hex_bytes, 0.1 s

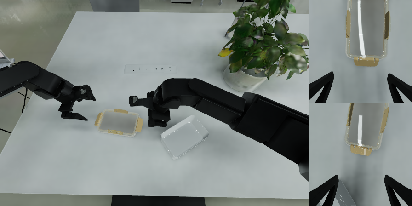R -14 482 215, -39 92 -1, -5 -1 100, 77. L -269 507 256, 42 91 -5, -14 1 -99, 90. Base. Camera 593, 0 87 49, 100 0 0

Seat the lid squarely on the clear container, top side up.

89479D87382482D83829F7F28238397EC8087FA18D800800800
